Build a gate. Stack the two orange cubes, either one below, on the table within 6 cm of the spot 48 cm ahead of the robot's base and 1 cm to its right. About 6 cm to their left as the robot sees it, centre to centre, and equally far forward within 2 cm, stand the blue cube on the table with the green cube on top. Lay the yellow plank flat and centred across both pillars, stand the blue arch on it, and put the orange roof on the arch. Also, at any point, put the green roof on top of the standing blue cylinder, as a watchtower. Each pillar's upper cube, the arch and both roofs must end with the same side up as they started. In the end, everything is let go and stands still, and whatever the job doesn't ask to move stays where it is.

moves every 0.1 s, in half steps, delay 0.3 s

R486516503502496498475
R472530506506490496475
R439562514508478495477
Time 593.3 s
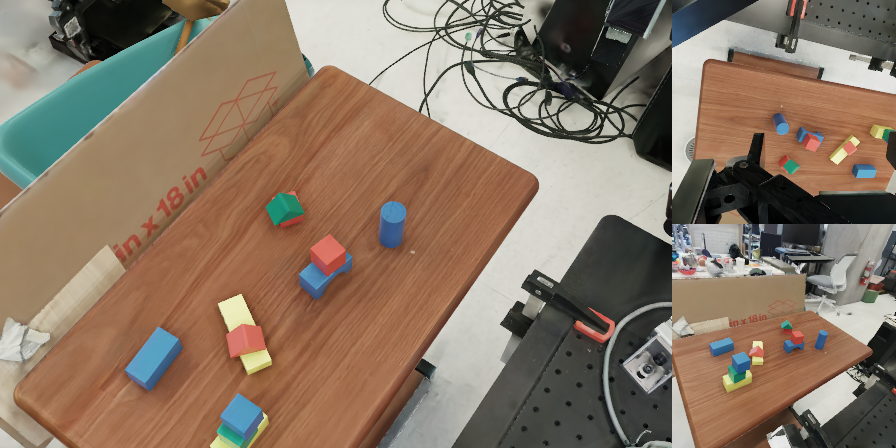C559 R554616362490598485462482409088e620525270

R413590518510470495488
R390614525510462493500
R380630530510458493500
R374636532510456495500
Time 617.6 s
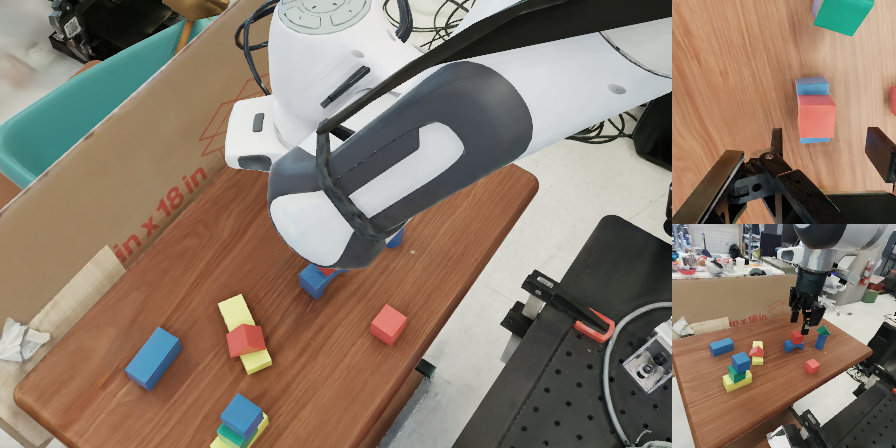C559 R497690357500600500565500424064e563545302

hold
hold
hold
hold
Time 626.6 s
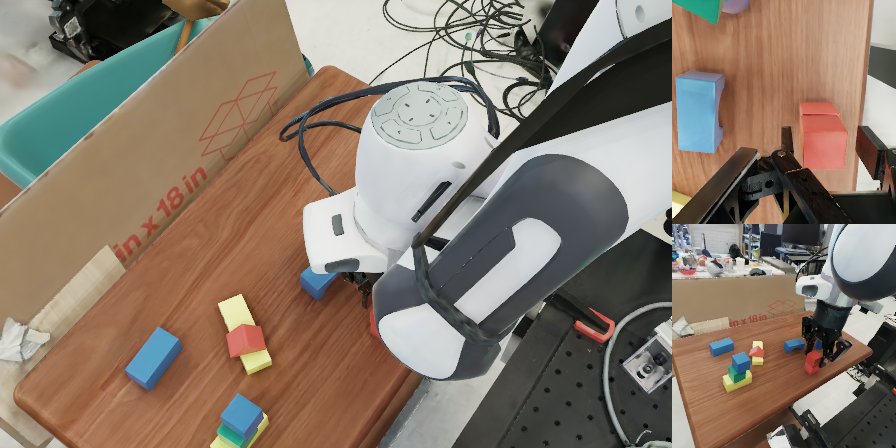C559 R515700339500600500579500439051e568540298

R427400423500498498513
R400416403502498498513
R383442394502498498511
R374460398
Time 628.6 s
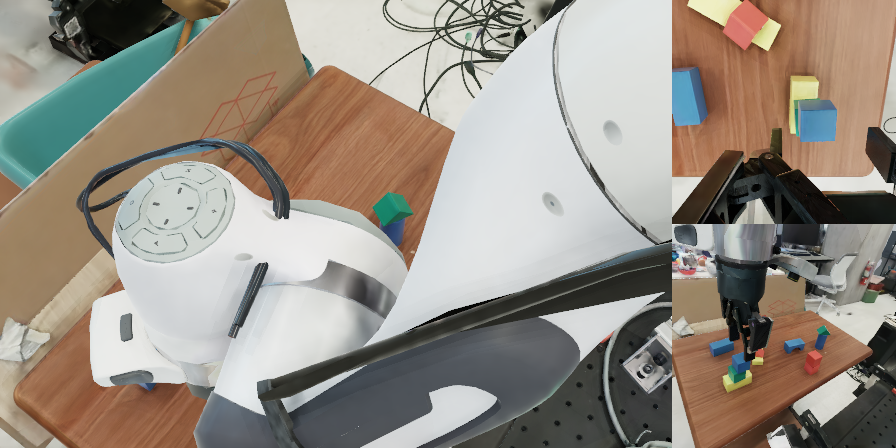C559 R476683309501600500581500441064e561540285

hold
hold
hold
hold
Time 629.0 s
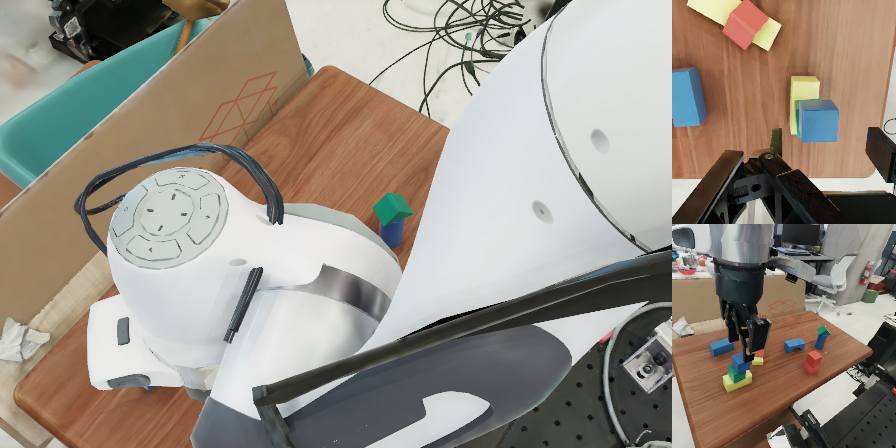C559 R476683309501600500581499441064e560541285

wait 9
R502520498
R502542498
R502556498
R498566500
R494554502
R492538503
R488524505
R486514505
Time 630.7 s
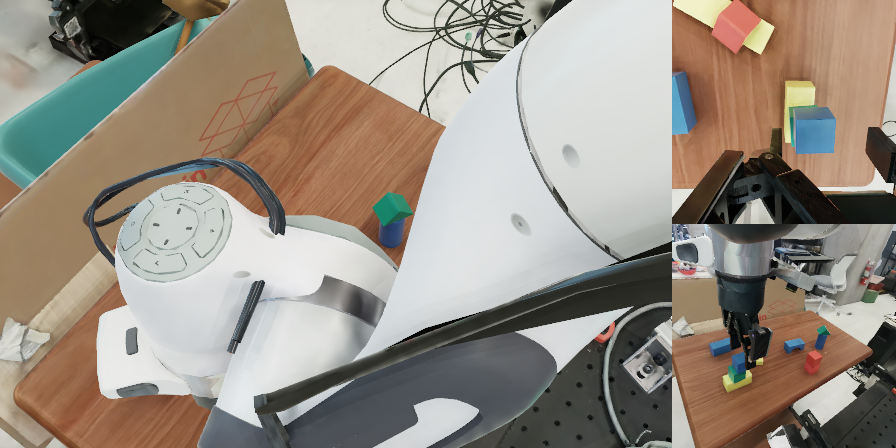C559 R478689308503600500581498441064e558542286

R486512505
R486512505
R488512503500500504460
R492512503500500502460
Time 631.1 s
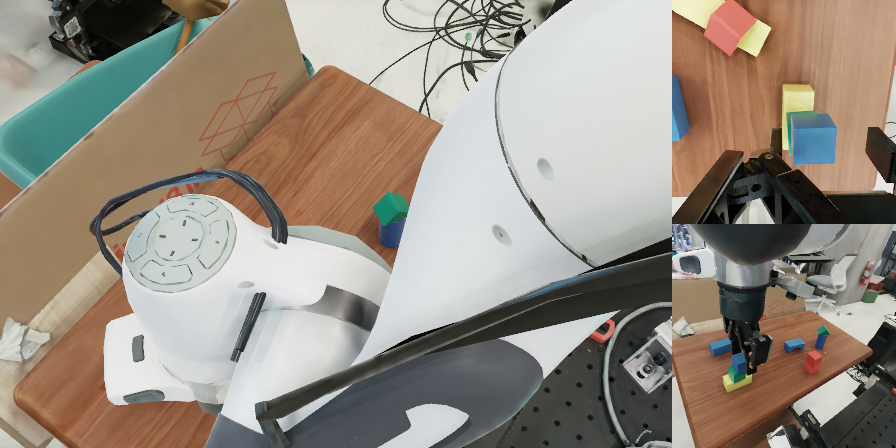C559 R478691308502600500581498441064e557544287

R494508502500500502460
R496504502500500500460
R498500502500500500460
R500498500500500500468
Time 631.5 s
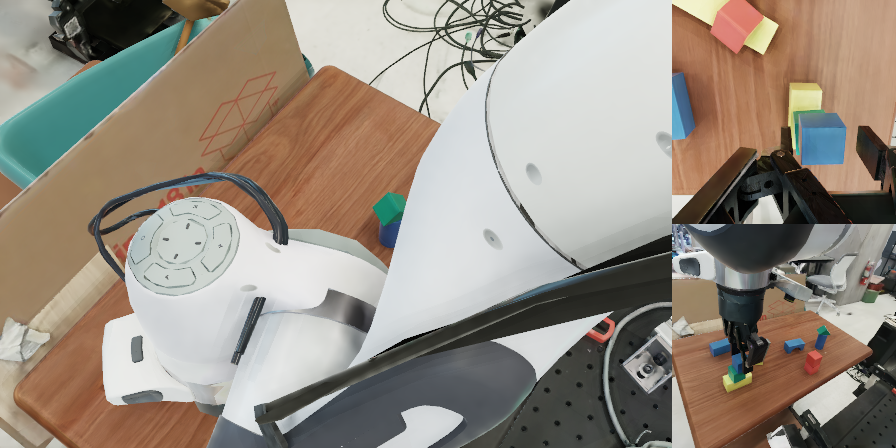C559 R477692308501600500581500441042e556544287

R502498500500500500470
R504498500500500500471
R504498500500500500471
hold
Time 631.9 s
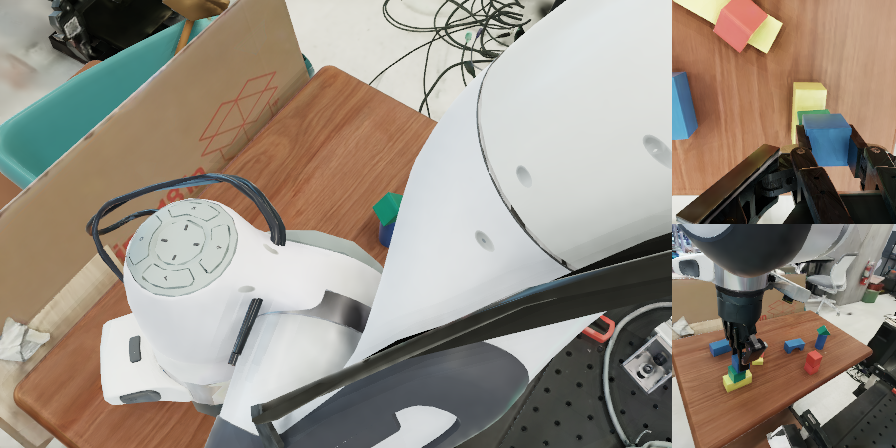C559 R476692309500600500581500441030e556544287

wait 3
R516470497498500498490
R530442494498500496490
R565442516498502496490
R600448539498504496490
R630476561498506496490
R649502576496504498490
R637532575498504500490
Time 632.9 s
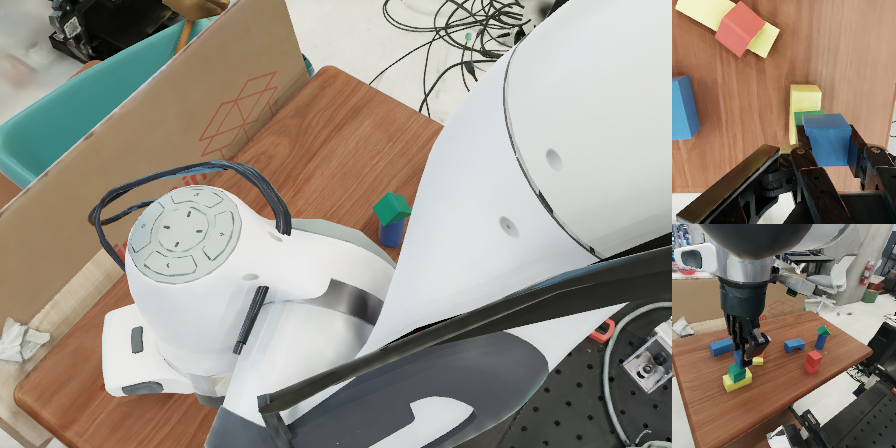C559 R480688311501600501580500440030e560542287

R618554568498504504490
R575564545
R540570527500500506490
R511552511
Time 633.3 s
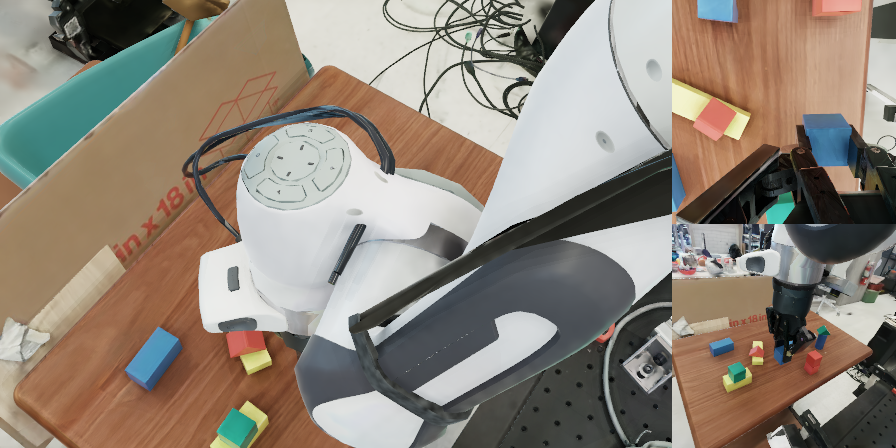C559 R502692325503600501578498437030e565539292

R498532500
R494514498
R492502499
R492498501
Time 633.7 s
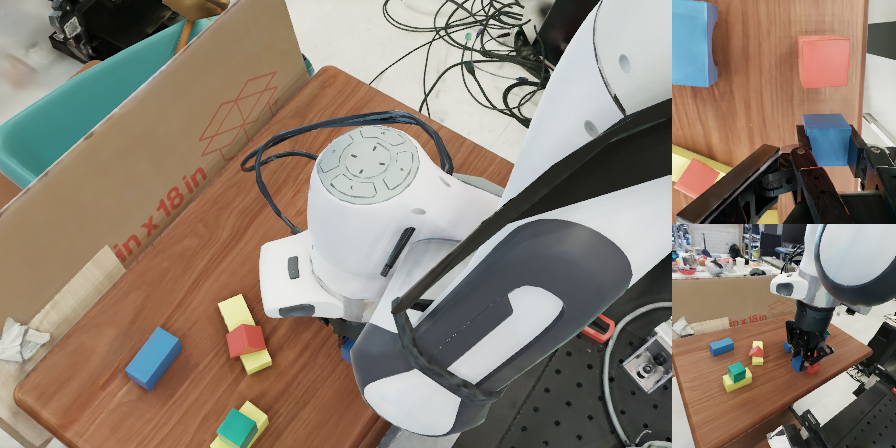C559 R506699328502600501577499436030e564541295

R492498499
R494498500
R494500498
R496500498
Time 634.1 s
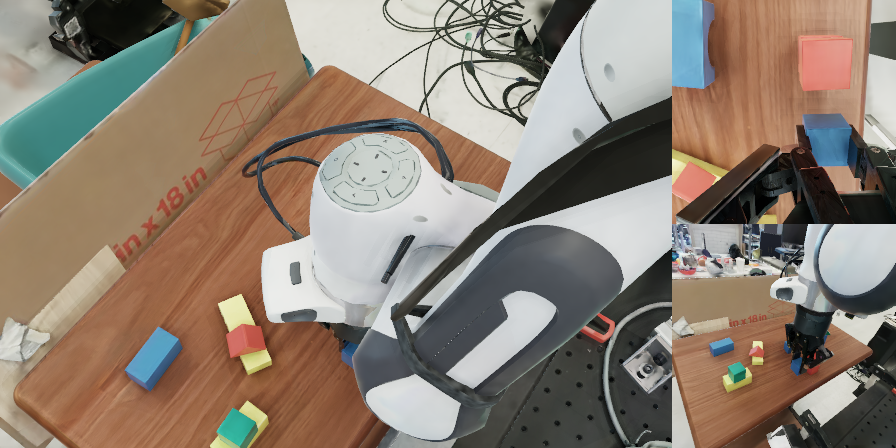C559 R506700328501600501578500437030e563542295

hold
hold
hold
hold
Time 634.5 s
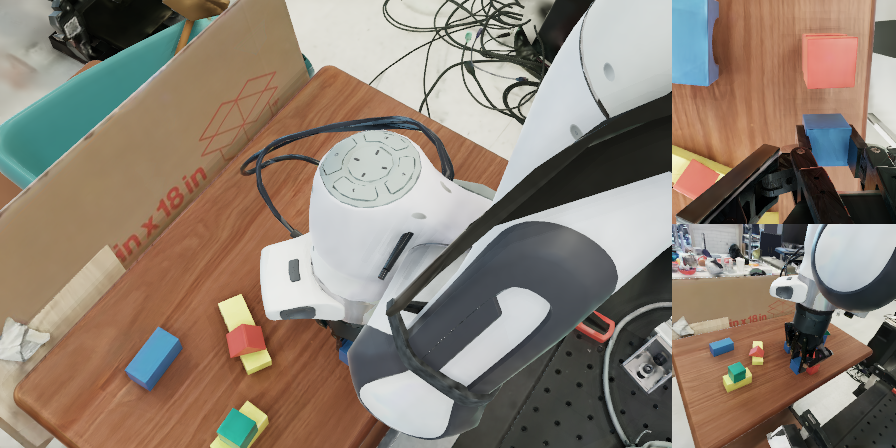C559 R505700328500600501578500437030e563542295

hold
R502520498
R502536498500502500490
R502546498
R500550498
R498536500
R496522502
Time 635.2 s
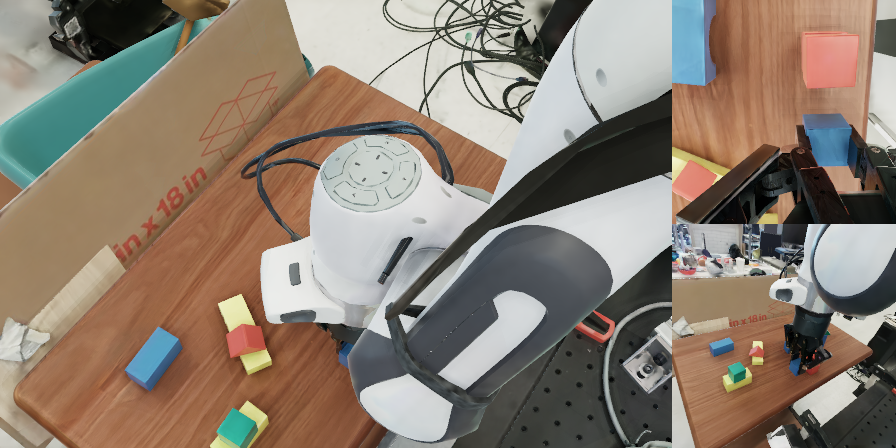C559 R506702327500600500578500437030e562543296

R494510504
R496502504
R496500502
hold
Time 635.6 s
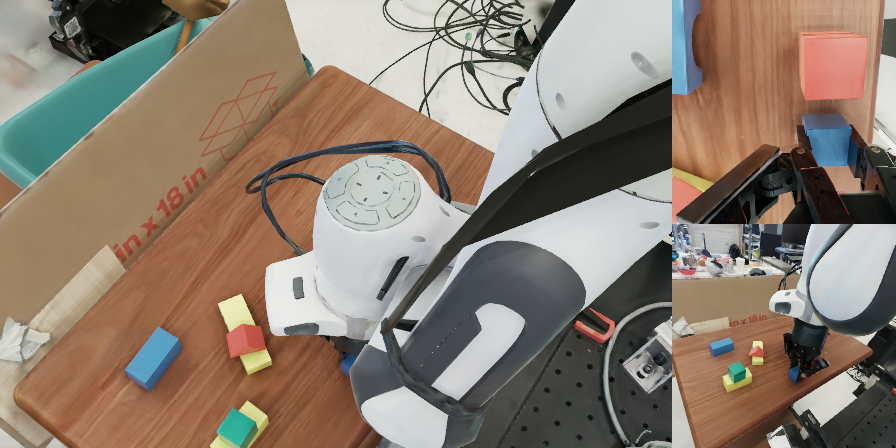C559 R506707327500600500578500437030e559546298

hold
hold
R502502500500502498523
R502502500500502498523
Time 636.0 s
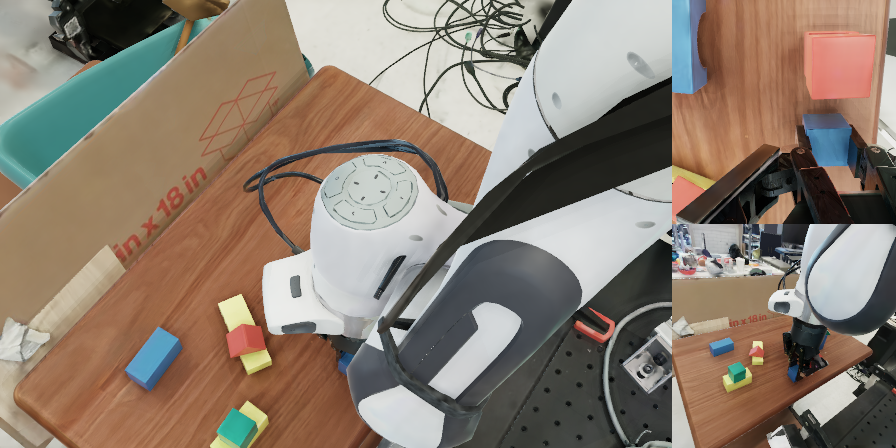C559 R505707328500600500578500437030e559546298

R500502500500502500523
R500500500500500500515
R500500500500500500506
hold
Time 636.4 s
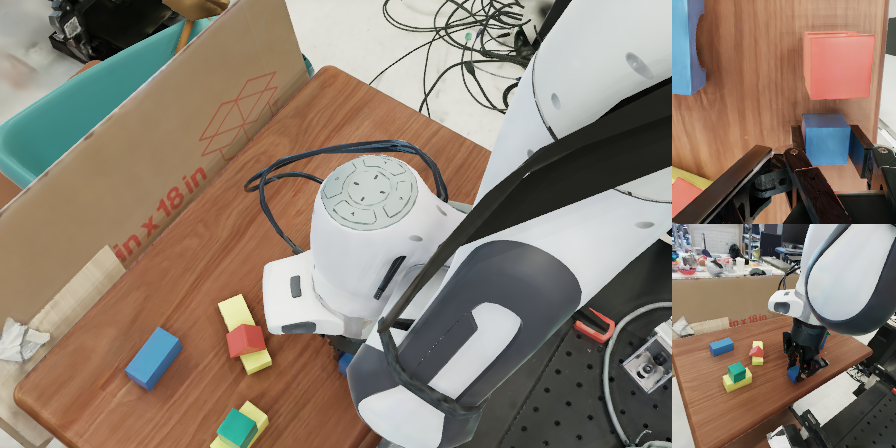C559 R505707327500600500577500436049e559547298

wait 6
R510470495498500498500
R521438487498500496500
R494410472498496496500
R467384454498494496500
R429388427498490496511
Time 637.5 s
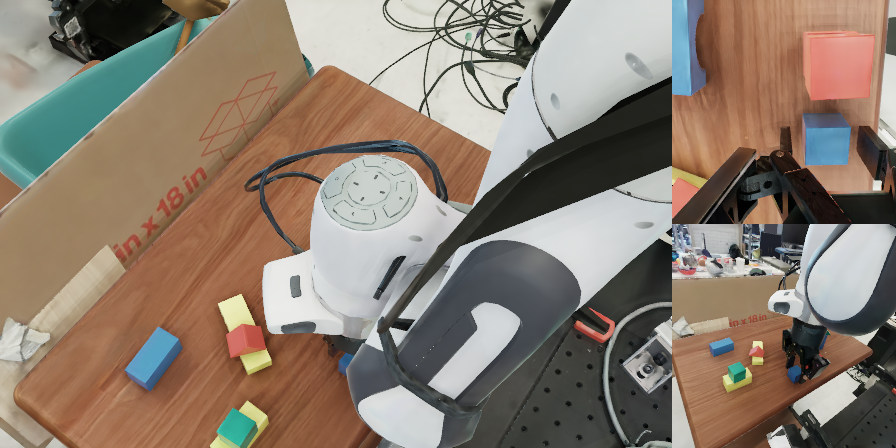C559 R505706328500600500577500436053e560545297

R402402409498488498511
R384436408500486498509
R377466416500486498500
R396498441502488498500
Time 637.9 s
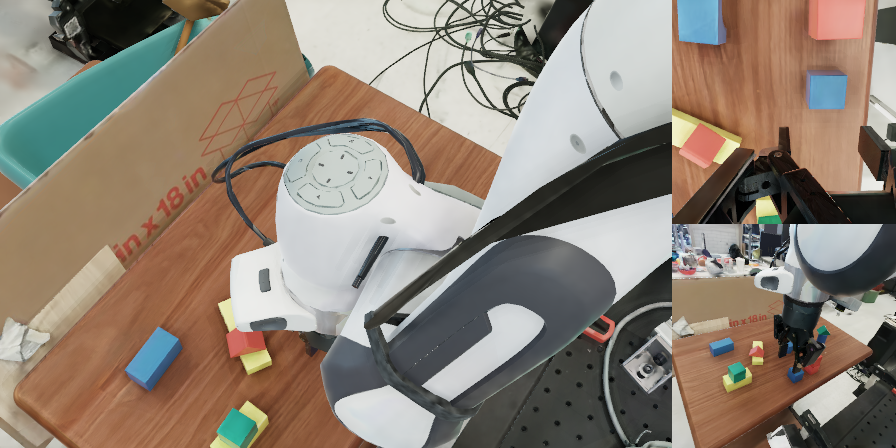C559 R493691318500600499580499440064e563540290

R412524464502490496500
R449530491502494496500
R476526504502496494500
R493516512
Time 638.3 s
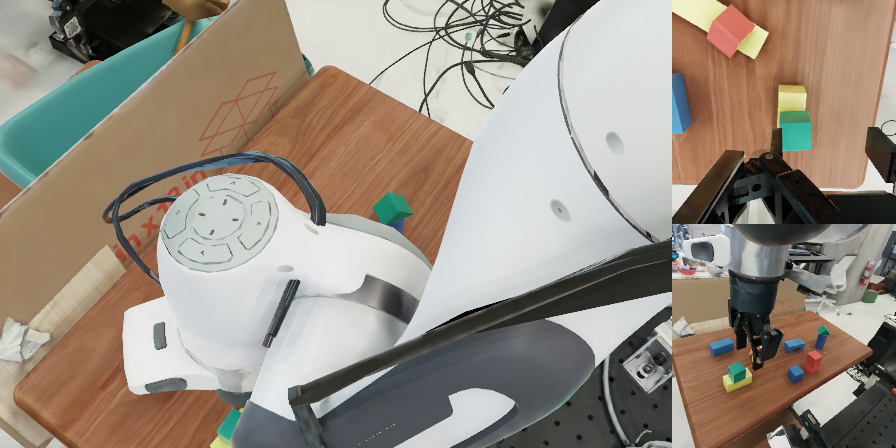C559 R476688306498600499583501445064e560541286

R501504512
R503498510
R505496510
R505496508
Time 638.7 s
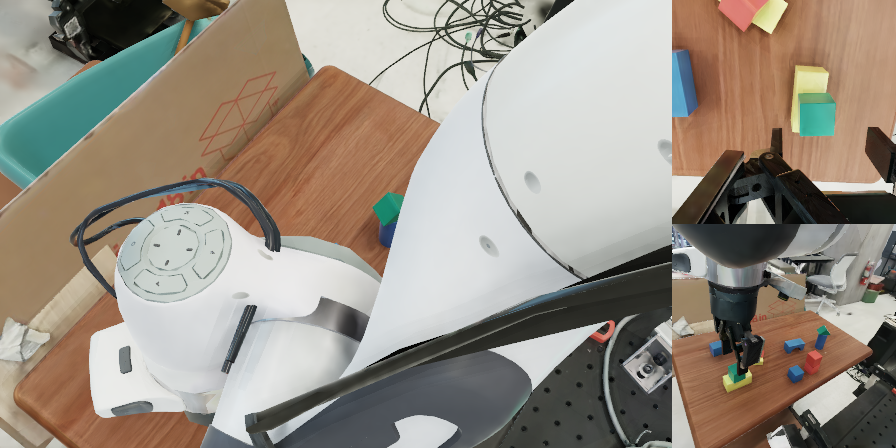C559 R474691306499600499584500445064e556544286

R506498506
R504498504
hold
hold
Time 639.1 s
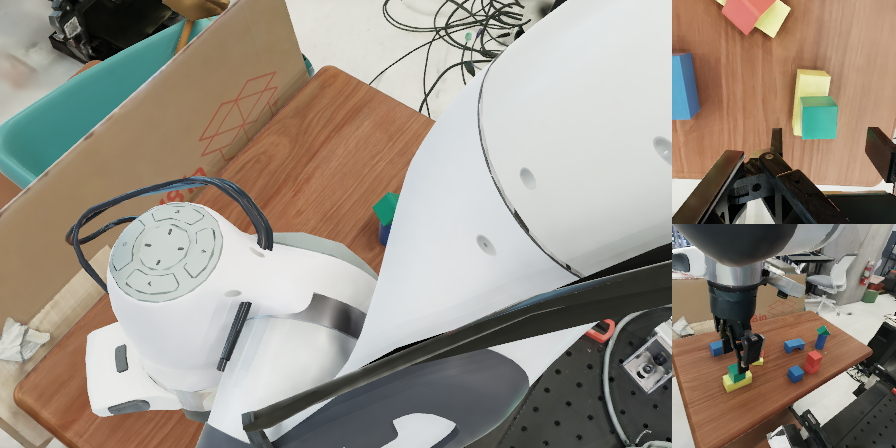C559 R474690307501600500584500446064e556545287

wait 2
R502522500
R502546500
R500558500
R496566500
R490550501
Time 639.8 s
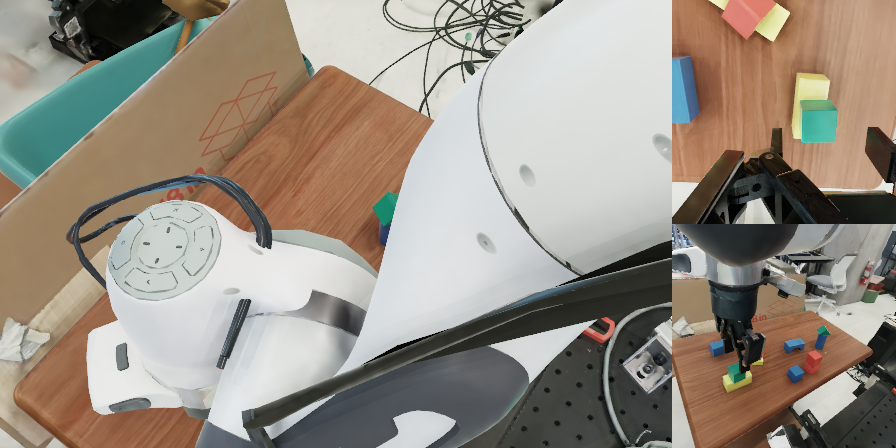C559 R475691307502600500584499446064e555545287

R486532503
R486518503
R486508503502500506500
R488506503502500506500
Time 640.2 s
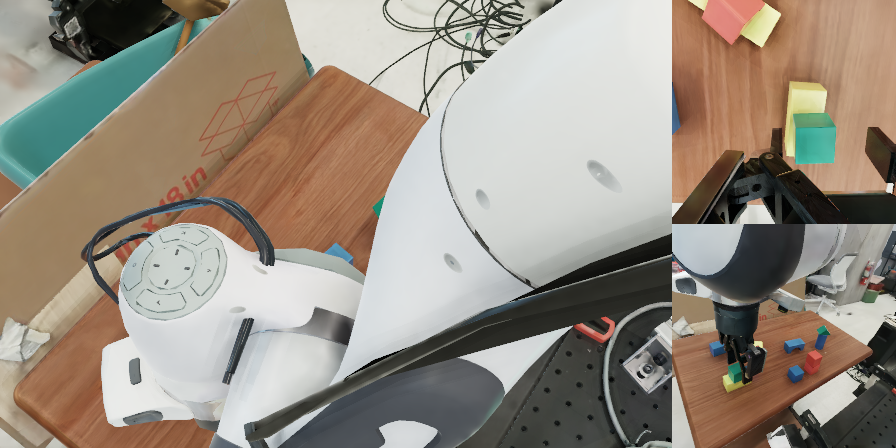C559 R476699307503600500584497446064e552548288

R490506501
R494506502500500504460
R498506500500500502460
R500504500500500502460
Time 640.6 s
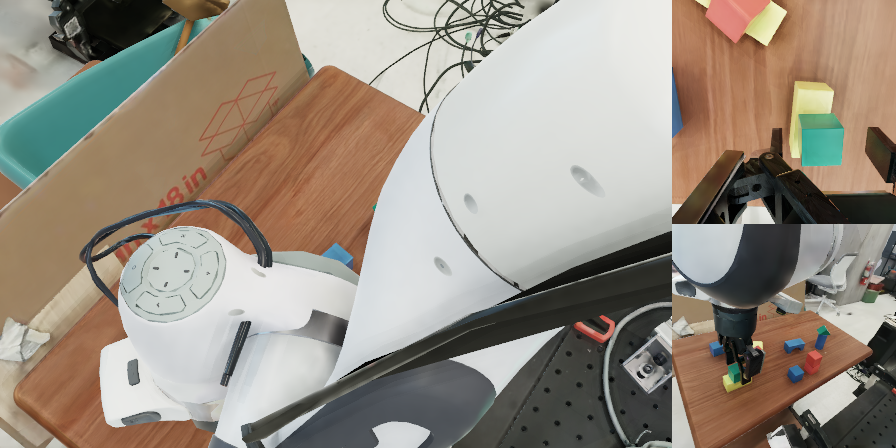C559 R475699307502600500584499446064e551549288

R500502500500500500460
R500500500500500500460
R500498500500500500469
R500498498500500500472
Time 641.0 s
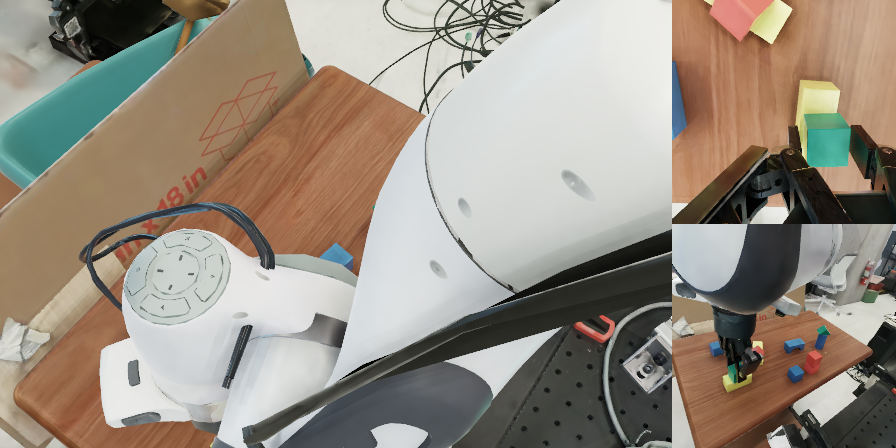C559 R474700307501600500584500446032e551550288

R502498498500500500472
R502498500500500500472
R502498498
R502498498
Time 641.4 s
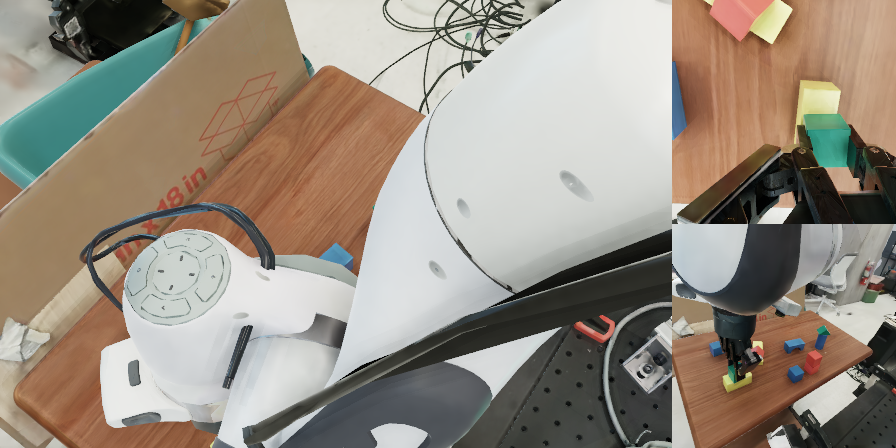C559 R474700307500600500584500446028e552549288

R502498500
R502498498
R514472497498500498490
R528444494498500496490
R561432514498504496490
R592426534498506496490
R626438558498510496490
R648450574496512496490
R645472576496512498490
R632486573496512502490
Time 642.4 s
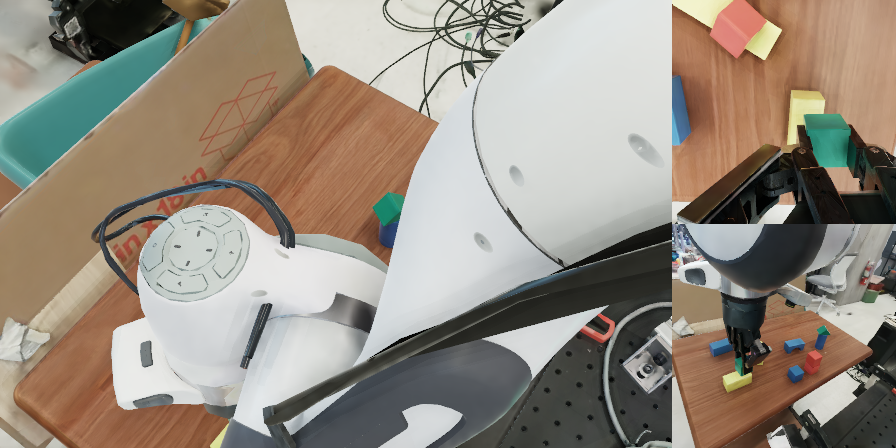C559 R484692314501600501581499442028e559543289

R595504554498508504490
R564516538498504504490
R533512516
R512506501
